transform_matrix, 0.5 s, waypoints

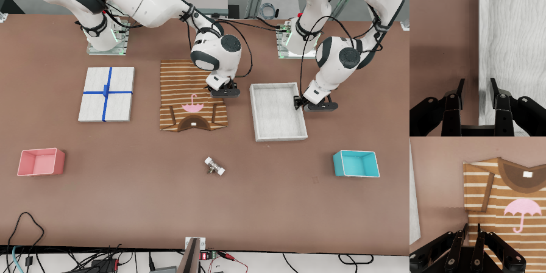R 316 102 21, -1 -2 -100, 7 -100 2, 29. L 380 485 33, 0 -1 -100, 5 -100 1, 37. Camera 837 30 933, -31 0 -95, -2 100 0
right matrix: 0.998 0.067 -0.009 0.316 0.067 -0.997 -0.024 0.102 -0.011 0.023 -1.000 0.021; gripper: 0.029
left matrix: 0.999 0.054 0.003 0.380 0.054 -0.999 -0.008 0.485 0.002 0.008 -1.000 0.033; gripper: 0.037

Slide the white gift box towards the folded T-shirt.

right matrix: 0.997 0.079 0.001 0.319 0.079 -0.997 -0.005 0.109 0.000 0.005 -1.000 0.019; gripper: 0.030
left matrix: 0.999 0.049 -0.002 0.387 0.049 -0.999 0.007 0.484 -0.001 -0.008 -1.000 0.027; gripper: 0.036
